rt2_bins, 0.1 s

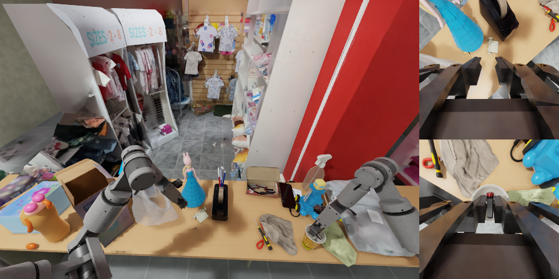R 445 -429 111, 7 3 -100, 49 -87 0, 12. L 522 116 196, 25 -23 -94, -71 -71 -1, 26. Base. Camera 101 1 814, 81 0 -58, 0 -100 0

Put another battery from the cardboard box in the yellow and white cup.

0 128 128 124 128 128 128 236 128 128 128 128 128 128 158 128 128 128
